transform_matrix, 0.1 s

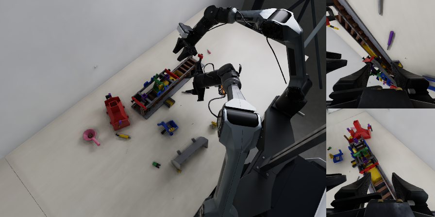R 510 -171 127, 30 62 -72, 83 -54 -12, 57. L 379 -87 91, 67 4 -75, -61 60 -51, 56. Camera 103 413 797, 34 -40 -85, -76 -65 0
right matrix: 0.467 0.833 0.296 0.510 0.566 -0.539 0.624 -0.171 0.679 -0.124 -0.723 0.127; gripper: 0.057
left matrix: -0.425 -0.614 0.665 0.379 -0.799 0.600 0.044 -0.087 -0.427 -0.512 -0.745 0.091; gripper: 0.056

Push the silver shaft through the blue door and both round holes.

right matrix: 0.467 0.834 0.295 0.510 0.566 -0.538 0.625 -0.171 0.680 -0.125 -0.723 0.128
left matrix: -0.345 -0.712 0.612 0.366 -0.904 0.428 -0.011 -0.104 -0.254 -0.557 -0.791 0.081
